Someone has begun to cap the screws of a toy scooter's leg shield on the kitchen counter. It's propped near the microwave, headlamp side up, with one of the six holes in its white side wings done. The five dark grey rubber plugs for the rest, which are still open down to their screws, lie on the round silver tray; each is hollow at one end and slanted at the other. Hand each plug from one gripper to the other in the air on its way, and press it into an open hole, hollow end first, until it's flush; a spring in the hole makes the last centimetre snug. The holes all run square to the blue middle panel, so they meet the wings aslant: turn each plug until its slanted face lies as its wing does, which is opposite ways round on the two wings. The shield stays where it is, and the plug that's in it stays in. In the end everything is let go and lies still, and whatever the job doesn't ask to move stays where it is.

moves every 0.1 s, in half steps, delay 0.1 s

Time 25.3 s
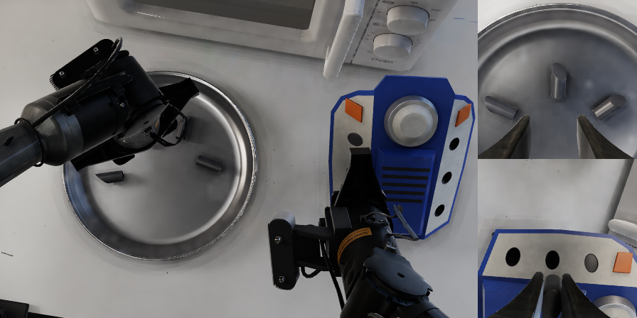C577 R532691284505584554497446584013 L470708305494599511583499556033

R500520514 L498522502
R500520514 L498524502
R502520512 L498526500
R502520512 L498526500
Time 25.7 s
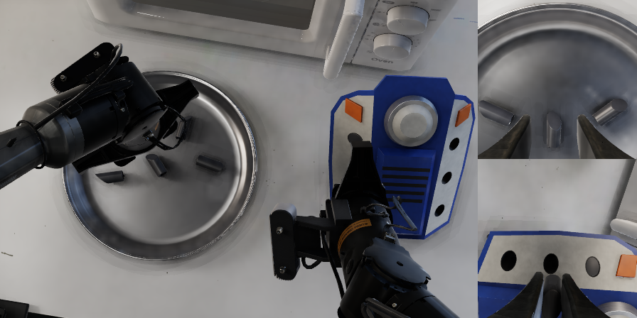C577 R532693286505584554497446584013 L470710306495599512582498557033

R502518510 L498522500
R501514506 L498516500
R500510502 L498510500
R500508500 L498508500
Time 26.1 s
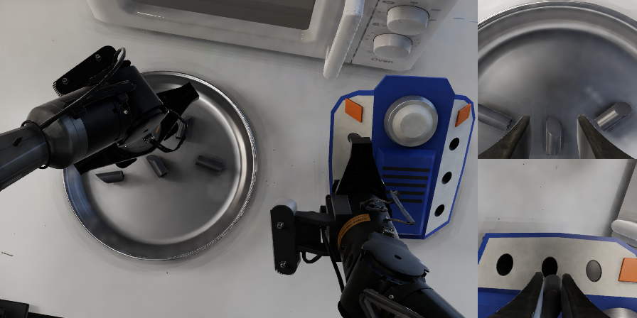C577 R533695287505584554497446584013 L470712306495599512582498557033

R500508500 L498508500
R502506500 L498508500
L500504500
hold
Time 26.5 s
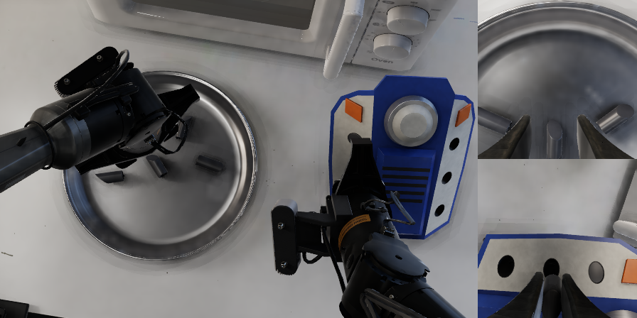C577 R533696287504584554498446584013 L469713306493599512583499556033

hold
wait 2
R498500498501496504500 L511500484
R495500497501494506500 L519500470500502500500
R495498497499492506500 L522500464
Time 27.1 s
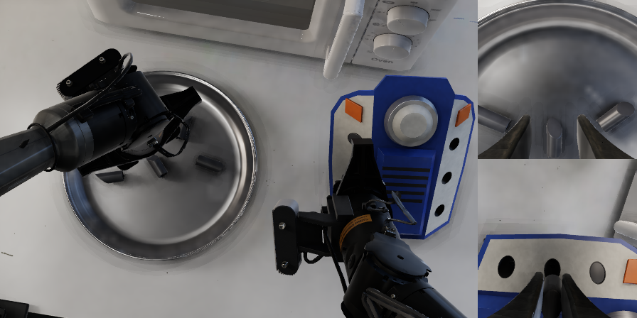C577 R533696287503584554498446584013 L471713305493599513583499555033

R495496497501494506500 L514500475
R496496499 L511498480
R498498500 L511496482
R498496502 L511496482
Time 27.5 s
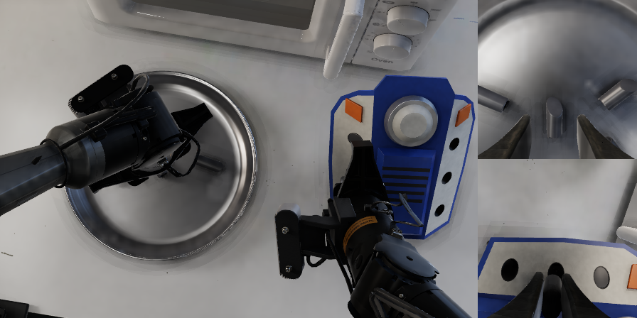C577 R533697287500584554496446584013 L474714300493599512584499555033

R498496502 L511494484
R498498502 L511494484500502498500
L509494484
R500500502500500500500 L509496484
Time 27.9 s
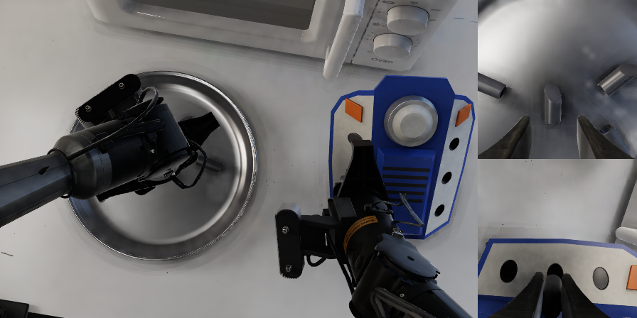C577 R532697287499584554496446584013 L475714298493599513584499554033

L508494486
L505494491
L501494496
L499494496
